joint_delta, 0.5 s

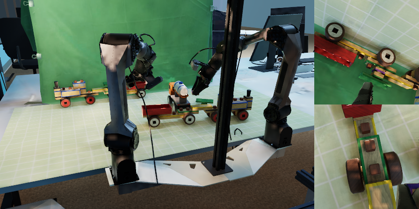R joints 18 86 -59 34 48 -72, 297 -105 140, 20 49 -85, 94 -34 3, 30. L joints -34 87 -62 44 37 91, 383 150 178, 72 1 -69, -31 89 -32, 72. Camera -689 424 499, 88 -31 -36, -33 -94 0

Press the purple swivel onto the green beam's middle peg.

R590556468491498500489 L503502492493509504501
